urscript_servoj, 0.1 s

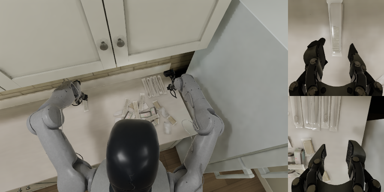R joints 40 -71 -64 -60 50 -9 44, 630 -234 132, 38 17 -91, 41 -91 0, 44. L joints 135 61 -95 -73 -72 8 -41, 518 428 70, 18 7 -98, 30 -95 -1, 45. Camera 22 -35 1120, 47 0 -88, 5 -100 2
servoj([0.6968, -1.2385, -1.1119, -1.0499, 0.8744, -0.1644, 0.7661]) # right
rq_move(162) # right
servoj([2.3591, 1.0578, -1.6617, -1.2740, -1.2541, 0.1482, -0.7216]) # left
rq_move(160) # left

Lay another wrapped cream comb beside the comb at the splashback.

rq_move(161) # right
servoj([2.3168, 1.0514, -1.6528, -1.2928, -1.2511, 0.1478, -0.7368]) # left
rq_move(155) # left
